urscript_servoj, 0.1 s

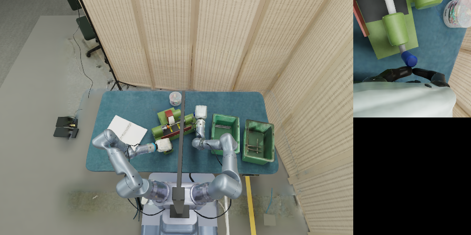R joints 70 -101 22 -71 -15 76 -54, 572 -118 162, 34 6 -94, 92 19 35, 0, tips 2 108 95, -19 116 128, -26 79 87, -42 75 79, -59 69 78. L joints -60 -69 11 -105 85 43 33, 308 113 96, 5 5 -100, 16 -99 -5, 17, tips 1 94 114, 21 114 143, 30 69 105, 44 68 91, 58 62 77. Camera -152 -7 1407, 48 3 -88, 3 -100 -2
servoj([1.2211, -1.7612, 0.3796, -1.2411, -0.2688, 1.3195, -0.9344]) # right
rq_move(255) # right
set_thumb([0.002, 0.108, 0.095]) # right
set_index([-0.019, 0.116, 0.128]) # right
set_middle([-0.026, 0.079, 0.087]) # right
set_ring([-0.042, 0.075, 0.079]) # right
set_little([-0.059, 0.069, 0.078]) # right
servoj([-1.0519, -1.2118, 0.1943, -1.8282, 1.4874, 0.7522, 0.5718]) # left
rq_move(213) # left
set_thumb([0.001, 0.094, 0.114]) # left
set_index([0.021, 0.114, 0.143]) # left
set_middle([0.030, 0.069, 0.105]) # left
set_ring([0.044, 0.068, 0.091]) # left
set_little([0.058, 0.062, 0.077]) # left

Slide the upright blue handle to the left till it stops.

servoj([1.2242, -1.7622, 0.3788, -1.2476, -0.2762, 1.3083, -0.9273]) # right
set_index([-0.019, 0.115, 0.128]) # right
servoj([-1.0432, -1.1949, 0.2127, -1.7886, 1.5485, 0.7678, 0.5077]) # left
rq_move(255) # left
